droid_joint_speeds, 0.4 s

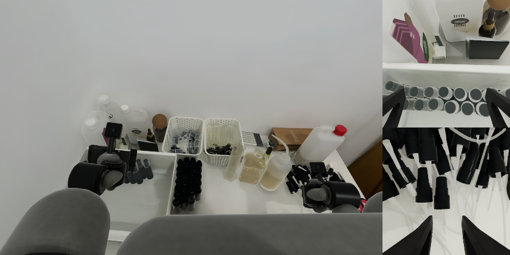R joints 37 26 21 -133 21 71 18, 326 -389 53, 32 -41 -86, -24 -91 35, 33. L joints 35 32 17 -149 23 60 9, 433 294 176, 74 15 -66, 1 -98 -21, 89. Torso joints 709. Base. Camera 63 57 696, 69 -2 -73, -1 -100 1

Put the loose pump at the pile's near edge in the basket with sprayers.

[-0.01, 0.00, -0.01, 0.00, 0.00, -0.01, 0.00, 0.63, 0.00, 0.00, 0.00, 0.00, 0.00, 0.00, 0.00, 0.01, 0.000, 0.000, 0.000, 0.000]
